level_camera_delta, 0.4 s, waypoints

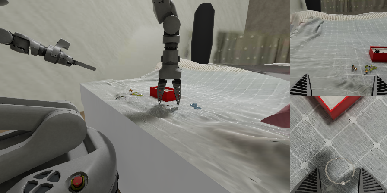R 115 190 657, 0 100 1, 98 0 -17, 78. L -336 41 893, 76 38 53, 56 4 -82, 119. Camera 221, 0 24 97, 100 0 0

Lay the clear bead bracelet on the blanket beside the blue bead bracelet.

R498502497500501501501
